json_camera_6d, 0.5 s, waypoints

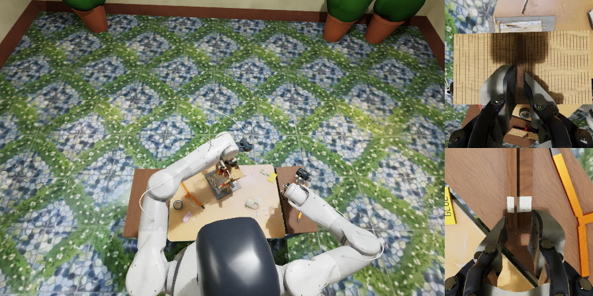R 412 231 1303, 24 2 97, 81 55 -21, 23. L 47 77 1184, 14 37 92, 47 79 -39, 7. Camera 1324, 2 -46 -89
{"right": {"position": [0.412, 0.231, 1.303], "rotation": [0.538, -0.835, -0.114, 0.808, 0.549, -0.213], "gripper": 0.023}, "left": {"position": [0.047, 0.077, 1.184], "rotation": [0.873, -0.484, 0.063, 0.469, 0.795, -0.385], "gripper": 0.007}}

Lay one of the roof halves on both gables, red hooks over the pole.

{"right": {"position": [0.412, 0.231, 1.303], "rotation": [0.538, -0.835, -0.114, 0.808, 0.549, -0.213], "gripper": 0.024}, "left": {"position": [0.047, 0.083, 1.194], "rotation": [0.872, -0.485, 0.065, 0.469, 0.790, -0.395], "gripper": 0.000}}
